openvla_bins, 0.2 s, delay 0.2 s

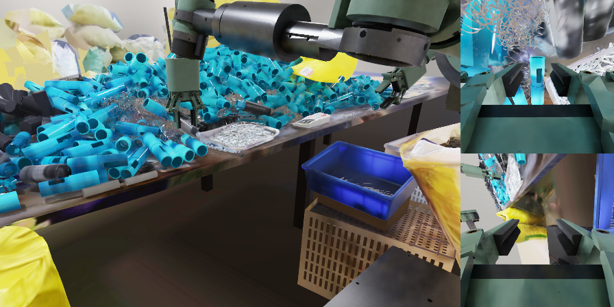R 502 -182 1048, -73 66 -16, 50 68 54, 54. L -137 -94 976, 1 94 33, 87 -17 46, 42. Camera 329, 0 -94 -35

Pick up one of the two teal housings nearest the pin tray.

128 128 128 128 128 128 187 128 135 130 128 128 128 150
